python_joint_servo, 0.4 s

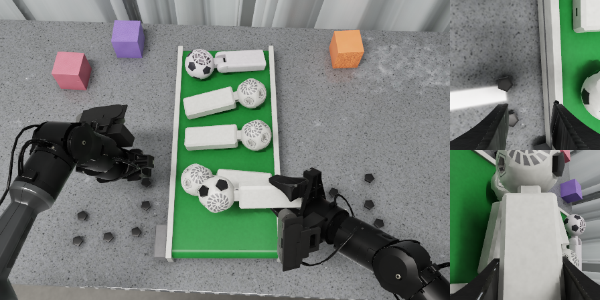R joints 31 59 -43 43 23 -108, 244 -76 156, 58 65 -50, 62 4 78, 44. L joints -15 87 -72 -18 64 -10, 302 180 103, 21 -33 -92, -5 -94 33, 37. Camera -1 0 850, 42 2 -91, 3 -100 -1
right.servo_j([0.547, 1.038, -0.748, 0.747, 0.409, -1.884])
right.gripper.move(0.044)
left.servo_j([-0.260, 1.517, -1.252, -0.319, 1.123, -0.180])
left.gripper.move(0.037)

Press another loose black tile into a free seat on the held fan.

right.gripper.move(0.000)
left.servo_j([-0.177, 1.616, -1.263, -0.091, 1.148, -0.264])
